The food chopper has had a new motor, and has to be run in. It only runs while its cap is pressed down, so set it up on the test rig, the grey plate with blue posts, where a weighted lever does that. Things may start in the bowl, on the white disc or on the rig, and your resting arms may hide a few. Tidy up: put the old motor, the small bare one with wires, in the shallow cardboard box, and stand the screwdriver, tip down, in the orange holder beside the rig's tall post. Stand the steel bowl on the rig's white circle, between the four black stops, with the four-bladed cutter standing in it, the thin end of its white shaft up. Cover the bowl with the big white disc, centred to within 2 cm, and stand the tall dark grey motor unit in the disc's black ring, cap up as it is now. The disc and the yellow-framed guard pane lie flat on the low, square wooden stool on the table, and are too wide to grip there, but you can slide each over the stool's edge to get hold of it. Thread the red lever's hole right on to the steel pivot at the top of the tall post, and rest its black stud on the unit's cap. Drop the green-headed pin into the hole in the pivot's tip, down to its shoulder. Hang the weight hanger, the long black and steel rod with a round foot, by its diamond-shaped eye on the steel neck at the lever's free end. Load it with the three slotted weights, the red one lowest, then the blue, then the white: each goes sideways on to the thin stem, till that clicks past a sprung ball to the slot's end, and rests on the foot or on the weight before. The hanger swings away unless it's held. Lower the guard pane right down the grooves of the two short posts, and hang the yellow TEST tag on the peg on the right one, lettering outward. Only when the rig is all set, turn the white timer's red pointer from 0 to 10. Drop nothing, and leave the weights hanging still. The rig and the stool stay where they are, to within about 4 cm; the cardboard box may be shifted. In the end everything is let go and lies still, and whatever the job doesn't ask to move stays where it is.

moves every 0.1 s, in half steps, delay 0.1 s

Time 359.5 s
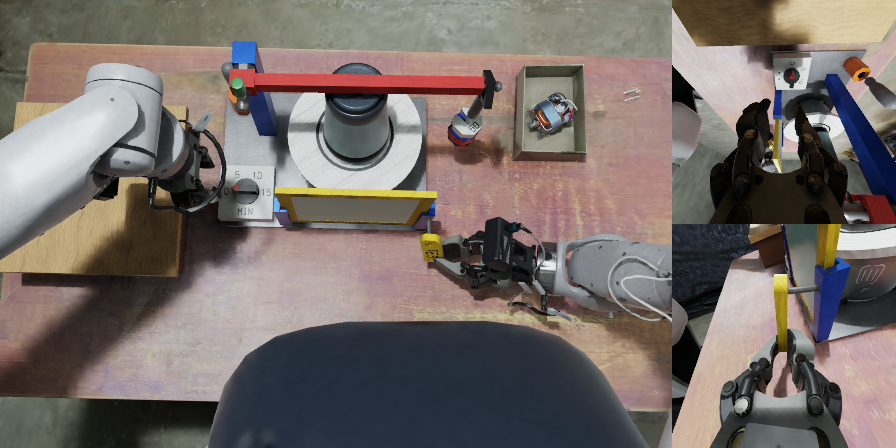C580 R537751279405526514520523595011e601657254 L453720302513599499504500600031e389642248

R500502520e503506494
R499504516e505508494
R501504516
R501504514
R499504514
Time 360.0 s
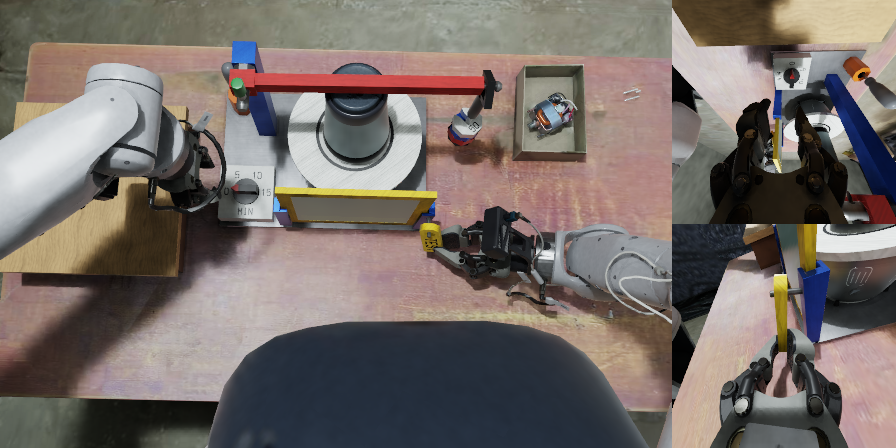C580 R537752283405526514520522595011e600659253 L453720302513599499504500600031e389642248

R499502508
hold
hold
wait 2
R500500500500500500514
R498500500500500500511
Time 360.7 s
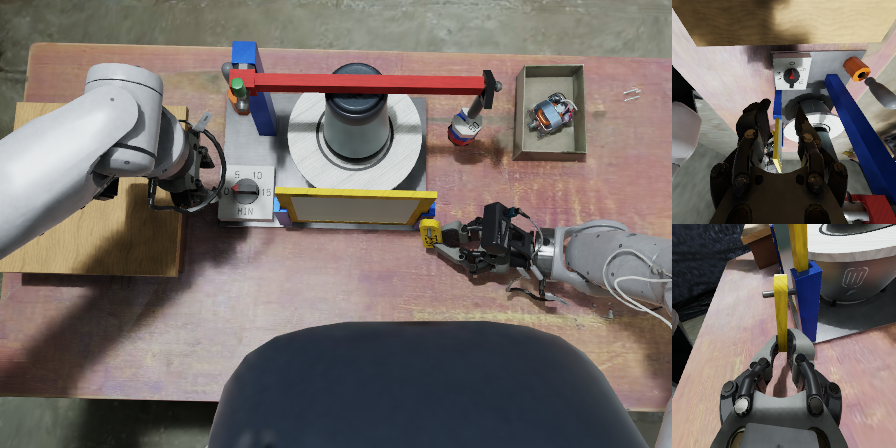C580 R537752284405526514520522595012e600659253 L453720302513599499504500600031e389642248

R498500500500500500508
hold
hold
hold
hold
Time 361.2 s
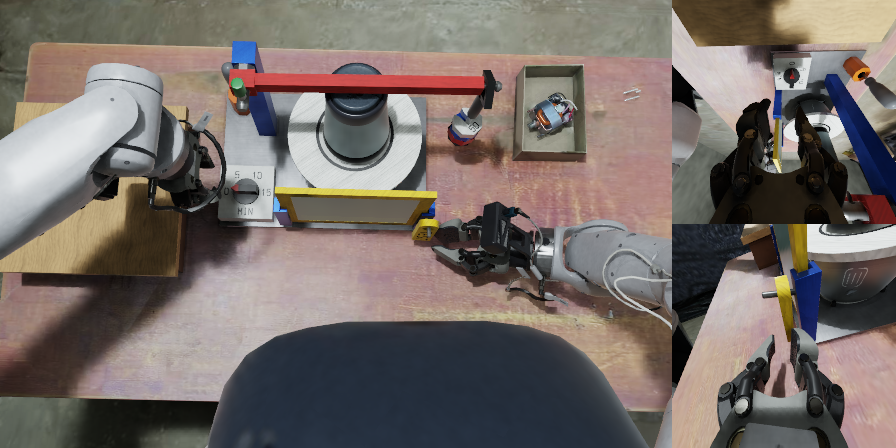C580 R537752285405526515521522595021e600659253 L453720302513599499504500600031e389642248

hold
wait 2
R530492495
R557484491
R577468489
R579454487
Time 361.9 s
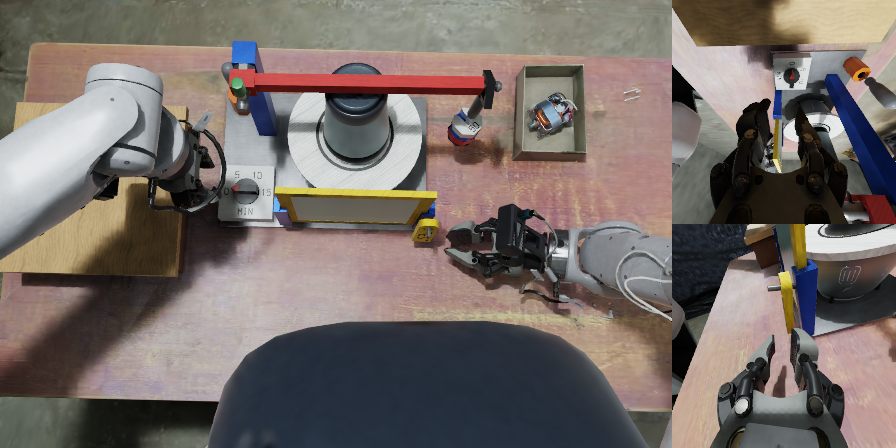C580 R544750283404526514520522596021e603656252 L453720302513599499504500600031e389642248

R581430487e577436459
R583416483e587424442
R584404491502506502500
R583406489
R552442496
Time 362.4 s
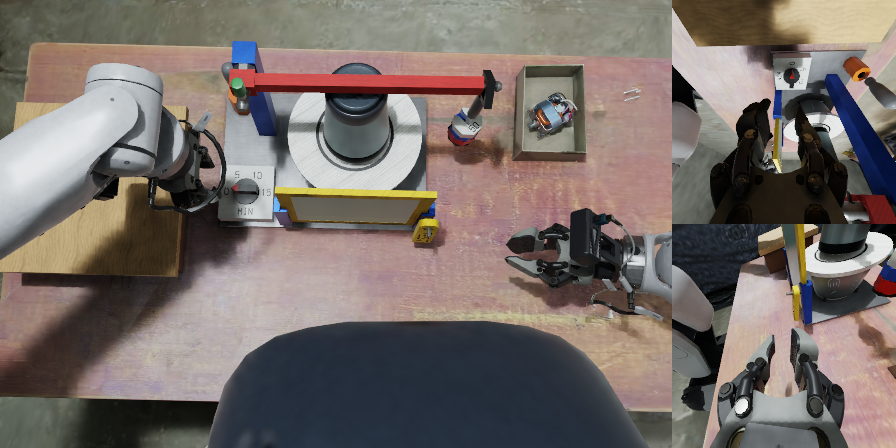C580 R563732277404527513519523595021e619642243 L453720302513599499504500600031e389642248

R518478504e518488476
R500496500e509502487
hold
hold
hold
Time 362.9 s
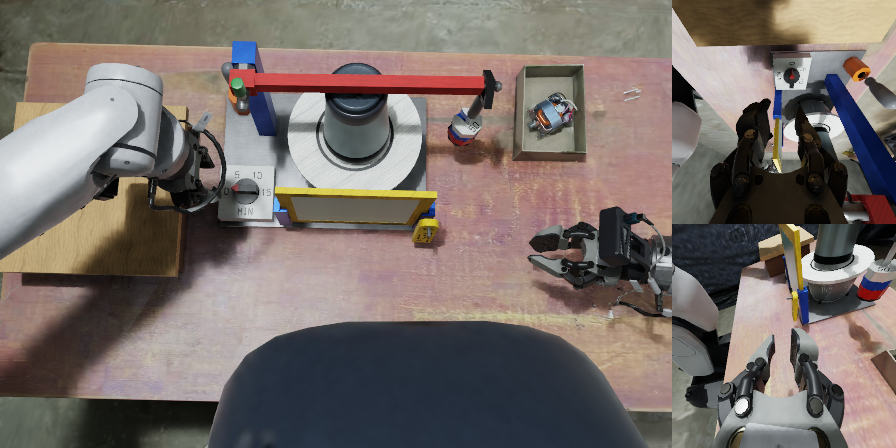C580 R567727277405526515521522595021e623637238 L453720302513599499504500600031e389643248

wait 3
L508528505
L519556512
L525570508
L518550504
L514540503
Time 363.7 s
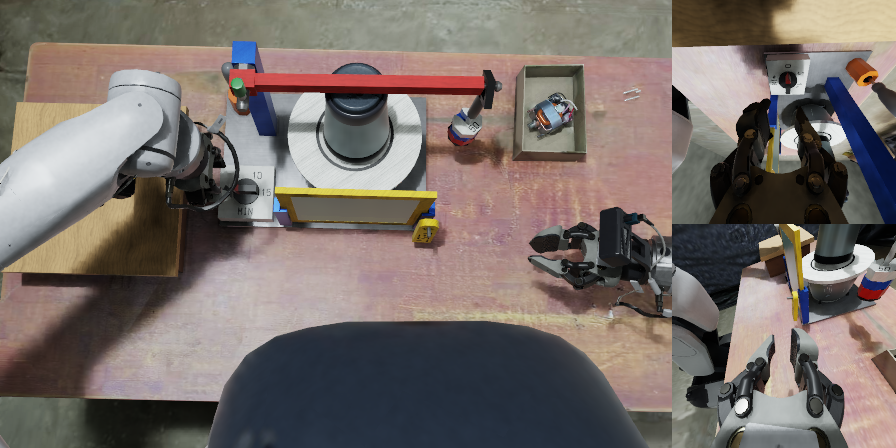C580 R567727277405526514521522595021e623637237 L456730304513599500504500600031e393647250

L517538507
L514536503
L512530503
L510524503
L510520501e509496509
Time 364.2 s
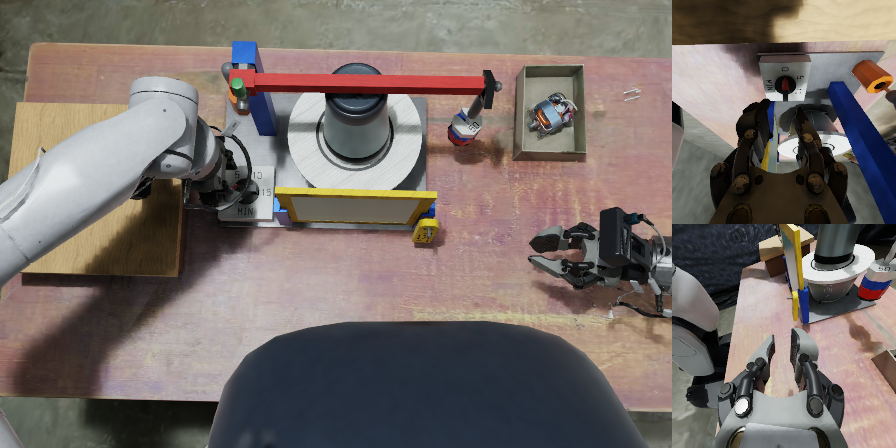C580 R567727277405526514521522595021e623637237 L459738306513599500504500600031e397651252

L508516501e507492509
L504512504
L506512503
L506512503
L506512499
